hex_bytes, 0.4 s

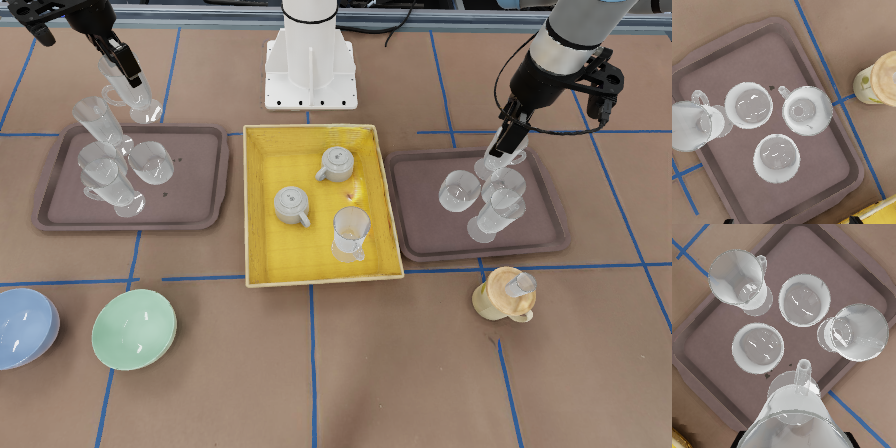R -392 565 584, 0 100 0, -72 0 70, 73. L 327 534 432, -1 100 0, -38 0 -93, 87. Camera 809, 5 91 42, 100 -5 0

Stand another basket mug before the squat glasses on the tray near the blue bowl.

7FF7FB7FA7FC8077FD9FB6F49E790A807812817000
